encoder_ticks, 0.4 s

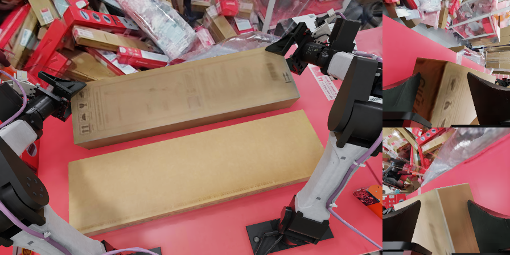R joints -31 121 81 3 -49 30, 503 -354 98, 83 39 -40, -11 -59 -80, 87. L joints 23 116 73 10 43 -36, 506 288 106, 83 -40 -40, 9 -60 80, 87. Camera 5 -4 701, 45 -4 -89, -21 -98 -6
1700,3430,2970,2080,1492,2394,87,2307,3362,2877,2158,2538,1638,87

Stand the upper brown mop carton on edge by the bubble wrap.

1734,3355,3072,1952,1398,2424,87,2280,3278,2970,2025,2638,1612,87
